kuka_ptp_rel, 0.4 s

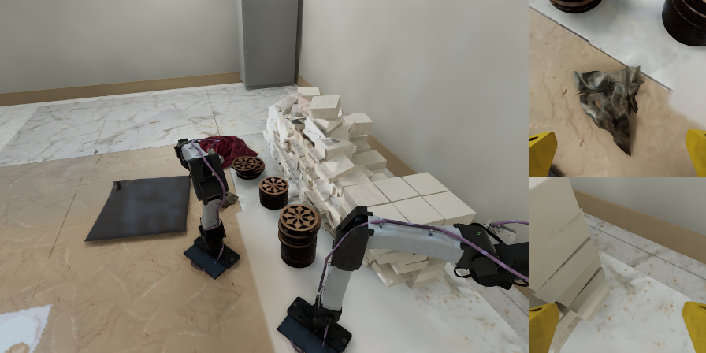R joints -65 92 94 -58 -50 -47, 271 -516 299, 84 0 -54, -2 -100 -3, 94. L joints 66 72 58 -63 33 65, 177 412 161, 57 -4 -82, -5 -100 1, 93. Camera -453 -394 919, 62 51 -60, 63 -77 -1

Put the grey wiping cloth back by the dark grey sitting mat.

L: PTP_REL {A1 0.07, A2 0.22, A3 0.23, A4 -0.11, A5 0.10, A6 0.09}
L: GRIP(94.0)
